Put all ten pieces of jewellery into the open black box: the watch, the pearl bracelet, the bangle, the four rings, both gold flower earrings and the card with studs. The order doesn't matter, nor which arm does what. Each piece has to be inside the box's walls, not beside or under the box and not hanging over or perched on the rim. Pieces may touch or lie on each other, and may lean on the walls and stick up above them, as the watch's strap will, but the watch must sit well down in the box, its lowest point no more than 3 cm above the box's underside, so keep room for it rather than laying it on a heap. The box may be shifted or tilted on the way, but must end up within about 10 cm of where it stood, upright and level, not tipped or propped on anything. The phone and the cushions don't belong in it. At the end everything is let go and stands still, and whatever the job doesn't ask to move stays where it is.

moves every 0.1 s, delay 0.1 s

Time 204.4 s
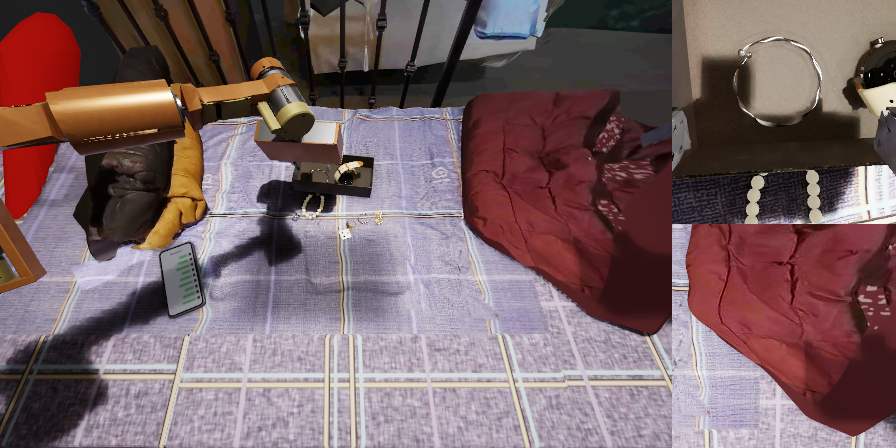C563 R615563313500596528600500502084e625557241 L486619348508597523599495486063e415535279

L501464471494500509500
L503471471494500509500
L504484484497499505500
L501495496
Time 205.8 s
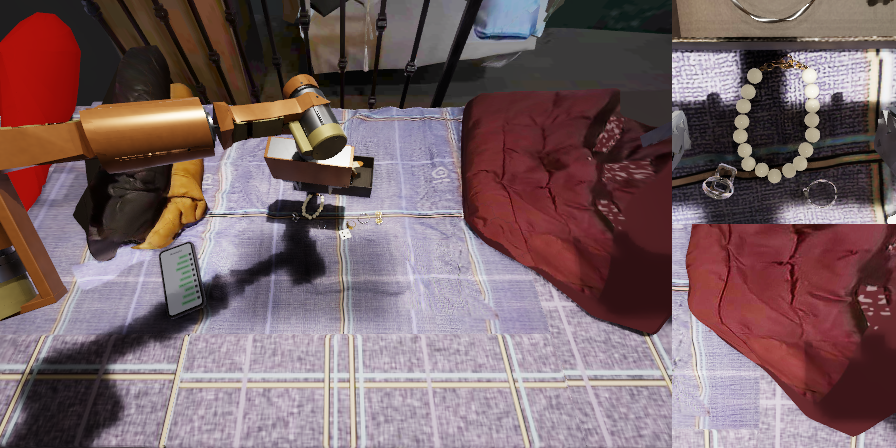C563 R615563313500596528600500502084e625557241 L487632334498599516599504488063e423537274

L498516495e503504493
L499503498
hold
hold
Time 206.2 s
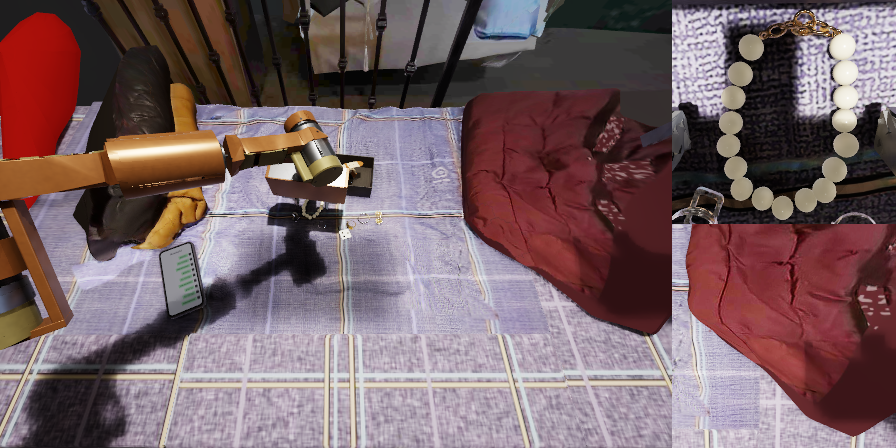C563 R615563313500596528600500502084e625557241 L485637333497599516599505488063e425539271

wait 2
L501500501
L502501501500499499500
L502501501
hold
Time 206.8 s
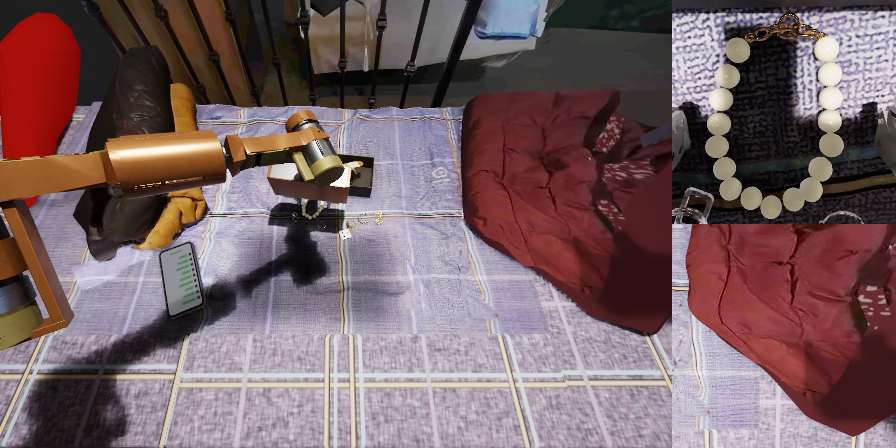C563 R615563313500596528600500502084e625557241 L487636333498599516599504488063e425539271

L500502500
L500503500
hold
hold
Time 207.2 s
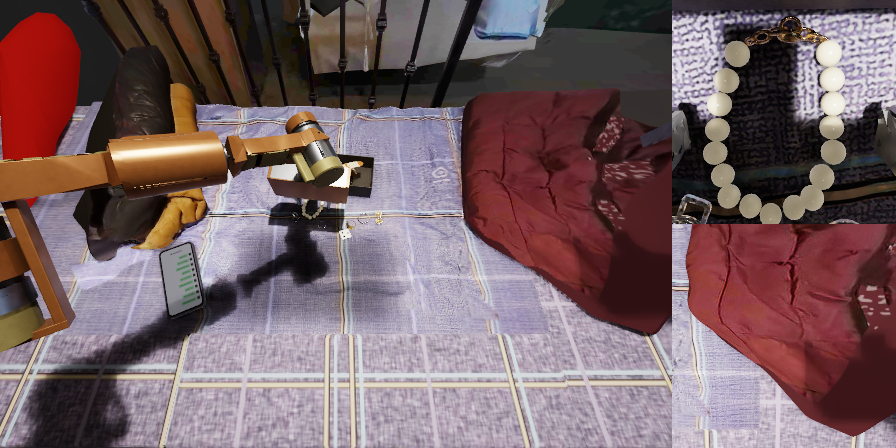C563 R615563313500596528600500502084e625557241 L487637333498599516599504488063e425539271

L500501501
L500502500
L500502500
hold
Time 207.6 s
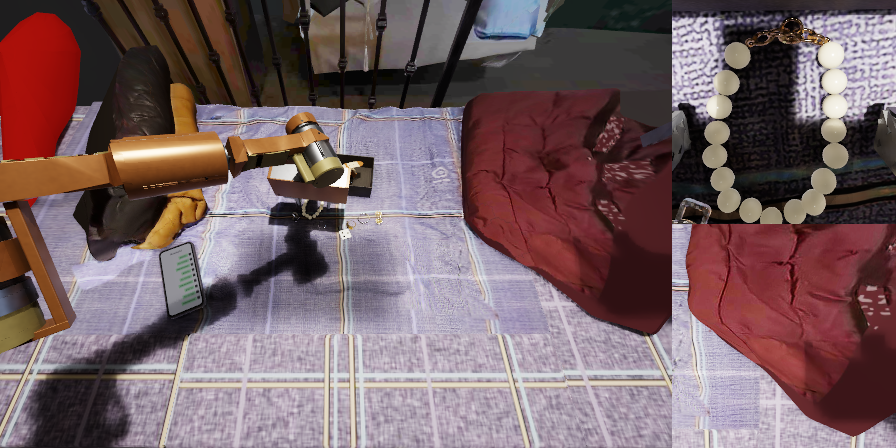C563 R615563313500596528600500502084e625557241 L487638333498599516599504488063e426539270

L500502500
L500502500
L500502500e499497505
Le498497505
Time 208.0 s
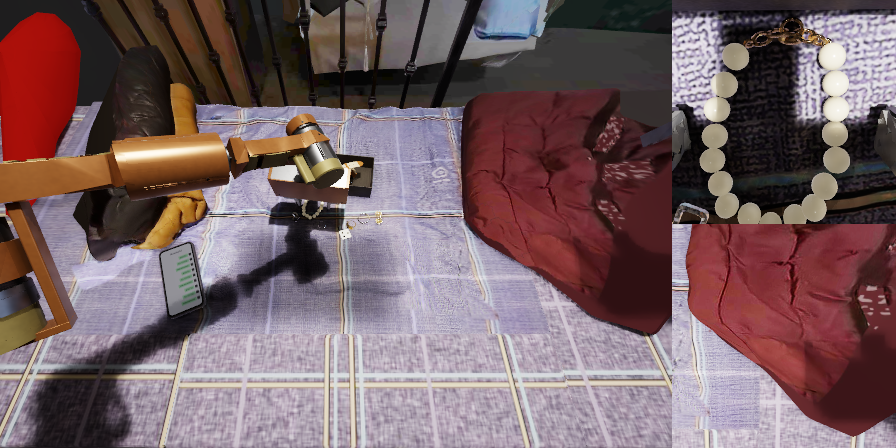C563 R615563313500596528600500502084e625557241 L487638332498599516599504488063e426538271

L500501502
L500501501
L500501500
L500502500
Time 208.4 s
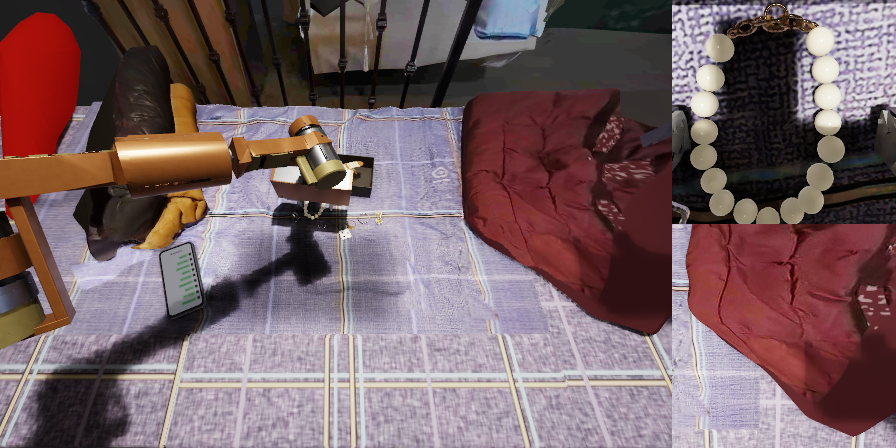C563 R615563313500596528600500502084e625557241 L488638332499599516599503488063e427538271

L500502500
L500502500
hold
L500501501
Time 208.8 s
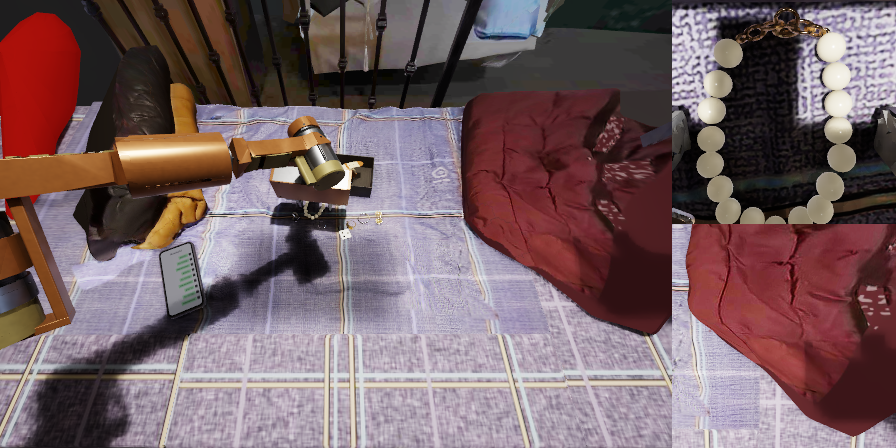C563 R615563313500596528600500502084e625557241 L487639333499599516599503489063e427538271

L500500500
L500500500
hold
hold
